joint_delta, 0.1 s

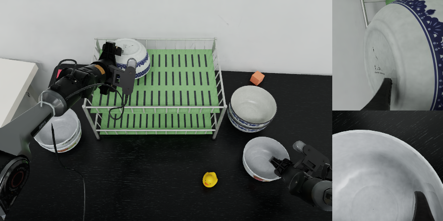R joints -17 89 -22 12 -8 9, 276 -389 53, 51 -19 -84, -59 -79 -17, 31. L joints -19 107 -82 1 15 83, 524 129 230, 75 -22 -62, -59 19 -78, 82. Camera -12 -17 859, 52 0 -85, 1 -100 1

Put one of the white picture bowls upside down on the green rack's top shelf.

R507500511511483492469 L500499500499501501518
